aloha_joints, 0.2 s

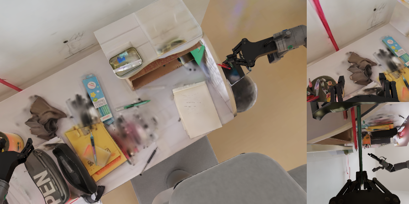R joints 88 78 -128 -85 -112 30 -59, 364 -258 220, 15 89 -43, -99 17 -1, 4. L joints 29 32 -46 -112 -13 38 -59, 360 444 221, 76 -28 -59, -36 -93 -1, 72. Camera 173 77 1058, 18 -7 -98, -37 -93 0
[0.512, 0.557, -0.795, -1.948, -0.218, 0.669, -1.026, 1.00, 1.542, 1.353, -2.226, -1.478, -1.957, 0.523, -1.033, 0.06]

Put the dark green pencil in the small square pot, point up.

[0.512, 0.557, -0.795, -1.948, -0.218, 0.669, -1.026, 1.00, 1.481, 1.311, -2.228, -1.428, -1.941, 0.581, -1.016, 0.00]
